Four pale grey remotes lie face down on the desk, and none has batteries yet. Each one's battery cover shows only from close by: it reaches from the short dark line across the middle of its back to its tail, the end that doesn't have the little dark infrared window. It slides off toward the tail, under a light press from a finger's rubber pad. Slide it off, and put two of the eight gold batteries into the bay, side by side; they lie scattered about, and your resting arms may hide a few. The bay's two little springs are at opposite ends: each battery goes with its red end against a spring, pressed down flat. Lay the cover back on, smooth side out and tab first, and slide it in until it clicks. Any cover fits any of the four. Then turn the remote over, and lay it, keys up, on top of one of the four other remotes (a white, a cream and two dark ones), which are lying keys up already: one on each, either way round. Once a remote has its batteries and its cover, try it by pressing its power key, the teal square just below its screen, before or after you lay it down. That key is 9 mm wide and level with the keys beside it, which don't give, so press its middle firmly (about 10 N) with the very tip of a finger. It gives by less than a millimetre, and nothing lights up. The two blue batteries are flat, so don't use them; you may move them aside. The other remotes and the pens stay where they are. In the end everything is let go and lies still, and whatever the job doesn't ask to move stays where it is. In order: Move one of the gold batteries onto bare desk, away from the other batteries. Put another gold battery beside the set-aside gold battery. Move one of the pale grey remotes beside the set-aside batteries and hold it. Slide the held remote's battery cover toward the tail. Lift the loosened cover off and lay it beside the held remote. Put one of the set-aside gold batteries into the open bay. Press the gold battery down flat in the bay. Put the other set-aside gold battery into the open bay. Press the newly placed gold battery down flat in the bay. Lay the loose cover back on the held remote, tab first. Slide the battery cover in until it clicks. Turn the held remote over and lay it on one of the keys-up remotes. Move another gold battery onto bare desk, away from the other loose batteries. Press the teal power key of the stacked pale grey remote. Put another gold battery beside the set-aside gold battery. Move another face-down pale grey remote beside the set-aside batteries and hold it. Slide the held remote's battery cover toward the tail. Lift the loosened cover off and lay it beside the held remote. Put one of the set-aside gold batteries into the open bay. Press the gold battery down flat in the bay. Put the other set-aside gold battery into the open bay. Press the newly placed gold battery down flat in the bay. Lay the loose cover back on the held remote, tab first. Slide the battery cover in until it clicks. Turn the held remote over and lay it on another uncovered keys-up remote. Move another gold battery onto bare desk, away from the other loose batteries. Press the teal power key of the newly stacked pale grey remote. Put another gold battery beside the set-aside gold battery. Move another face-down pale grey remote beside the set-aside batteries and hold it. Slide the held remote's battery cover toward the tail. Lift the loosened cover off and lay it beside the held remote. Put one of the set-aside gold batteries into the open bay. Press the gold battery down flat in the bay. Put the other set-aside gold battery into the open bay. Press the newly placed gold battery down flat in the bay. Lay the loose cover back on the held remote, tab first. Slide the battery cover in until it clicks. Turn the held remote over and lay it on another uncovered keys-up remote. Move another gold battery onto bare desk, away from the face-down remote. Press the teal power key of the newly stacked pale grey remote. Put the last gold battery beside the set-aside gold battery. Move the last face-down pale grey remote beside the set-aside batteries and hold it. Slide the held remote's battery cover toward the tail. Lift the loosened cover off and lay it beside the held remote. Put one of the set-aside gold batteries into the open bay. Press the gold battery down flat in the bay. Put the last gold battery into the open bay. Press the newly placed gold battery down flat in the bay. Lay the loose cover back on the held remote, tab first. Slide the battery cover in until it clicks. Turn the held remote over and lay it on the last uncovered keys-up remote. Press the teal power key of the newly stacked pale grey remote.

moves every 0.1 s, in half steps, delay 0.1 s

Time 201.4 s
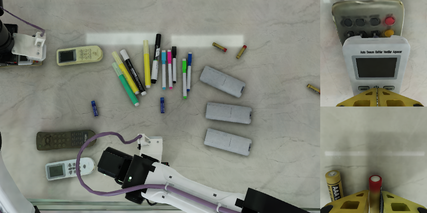C579 R494711246504600497600496502010 L398700326479598503502504400000

R479502499 L502570493487500497500
R481502499 L502570493487500497500
R482502501 L502570493487500499500
R482502501503500503540 L502578493487500499500
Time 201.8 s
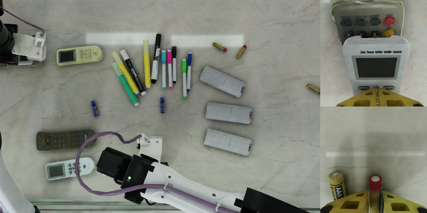C579 R493711246504600497600496501010 L398700326479598503502504400000

R484502500503500503540 L502586493487500497500
R493480496503500503540 L502586493487500497500
R506458492500500500518 L502586493487500497500
R540450494504494493509 L502586493487500497500
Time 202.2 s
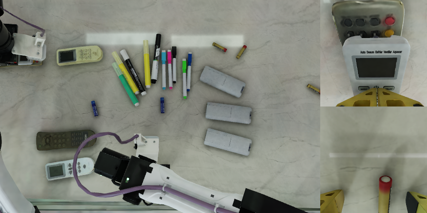C579 R491711246502600499600498501061 L398700326479598503502504400000

R570444498507488488500 L502586493487500499500
R581432516522472498500 L502586493487500499500
R585424534538458511500 L502586493487500497500
R594426542544446519500 L502586493487500497500
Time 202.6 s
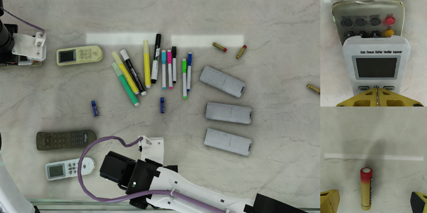C579 R497708246503600503600497507066 L398700326479598504502504400000

R591434547547438523500 L502586493487500497500
R602446550547436521500 L502586493487500497500
R604454550548434518500 L502586493487500497500
R601464538542432520500 L502586493487500497500
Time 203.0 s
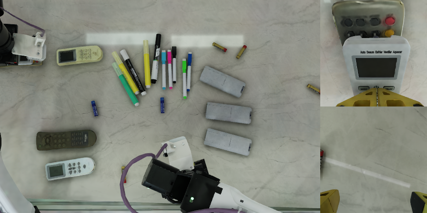C579 R514702249490598519594503534066 L398700326479598504502504400000

R593468525537428522500 L502586493487500497500
R579472517532428527500 L502586493487500497500
R567476505526426530500 L502586493487500497500
R556482494520428530500 L502586493487500497500
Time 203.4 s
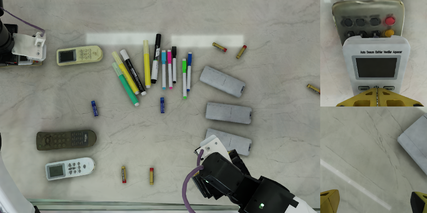C579 R532700253474592529582505558066 L398700326479598504502504400000

R549488483516430529500 L502586493487500499500
R537486482518434528500 L502586493487500499500
R530484480518438530500 L502586493485500498500
R523474486518442530500 L502586493485500498500
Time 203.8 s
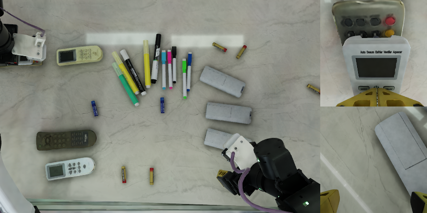C579 R544699256456585528567510573066 L398700326479598504502505400000

R521466494519446532500 L502586493485500498500
R525468492519448532500 L502586493485500498500
R527466491519450532500 L502586493485500498500
R532462498525450533500 L502586493485500498500
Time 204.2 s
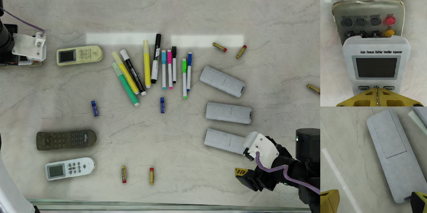C579 R552699258443579524555515582066 L398700326479598504502505400000

R535462501528448530500 L502586493485500498500
R531468508533452524500 L502586493485500498500
R523472510535454522500 L502586493485500498500
R506482507533464516500 L502586493485500498500
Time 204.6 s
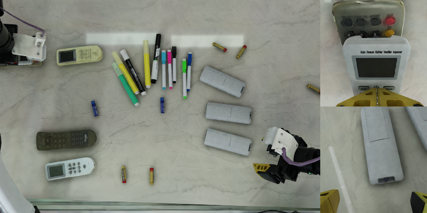C579 R561700262432572517538514591066 L398700326479598504502505400000

R496488507530474513500 L502586493485500498500
R486484504523484510500 L502586493485500498500
R486482508519492510500 L502586493485500498500
R486478504513496511500 L502586493485500498500
